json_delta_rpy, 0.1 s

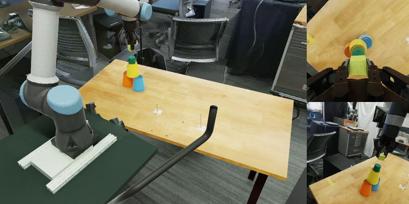R 589 184 271, 0 0 -100, -47 -88 -1, 31. Camera -427 -711 909, 64 47 -61, 59 -81 0

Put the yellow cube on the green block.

{"arm": {"position": {"x": -0.1, "y": 0.0, "z": -3.0}, "grip": 0.00}}
